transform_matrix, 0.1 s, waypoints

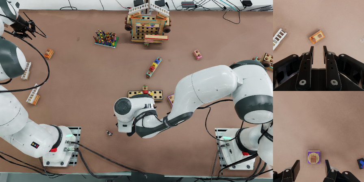R 104 118 57, -1 -1 -100, -68 73 0, 55. L 584 708 211, 8 0 -100, 64 -76 5, 23. Camera -49 58 1044, 33 1 -95, 1 -100 -1
right matrix: -0.733 -0.680 -0.009 0.104 -0.680 0.733 -0.011 0.118 0.014 -0.002 -1.000 0.057; gripper: 0.055
left matrix: 0.762 0.643 0.079 0.584 0.645 -0.764 0.002 0.708 0.061 0.049 -0.997 0.211; gripper: 0.023

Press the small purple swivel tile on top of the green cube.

right matrix: -0.737 -0.676 -0.012 0.102 -0.676 0.737 -0.005 0.119 0.012 0.004 -1.000 0.058
left matrix: 0.761 0.645 0.075 0.583 0.646 -0.763 0.007 0.707 0.062 0.043 -0.997 0.210
